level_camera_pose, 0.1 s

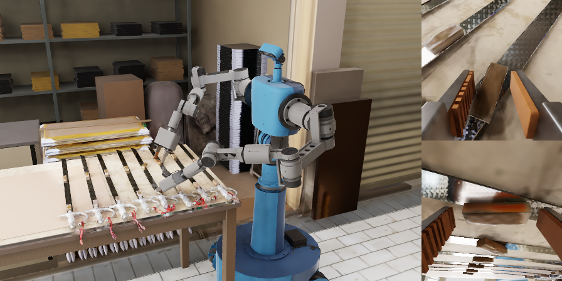R -260 785 1882, -38 87 -33, 65 0 -76, 59. L -211 774 1533, -70 60 39, 53 6 85, 26. Camera 806, 0 34 94, 100 0 0
R435696721462587467565500424059 L447694633430560539553506585026

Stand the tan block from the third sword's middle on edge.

R435696721462587467565500424058 L448693633433561543558506581027
